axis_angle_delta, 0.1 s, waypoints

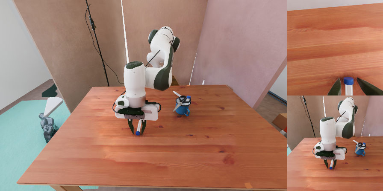R 741 -220 16, 15 -3 -99, -15 -99 0, 40. Camera 1112 -184 490, -83 1 -55, 3 100 -4

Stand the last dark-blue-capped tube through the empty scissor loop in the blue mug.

position: 0.1 0.0 -0.2; rotation: 0.65 -0.67 0.37 0.8; gripper: 0.0
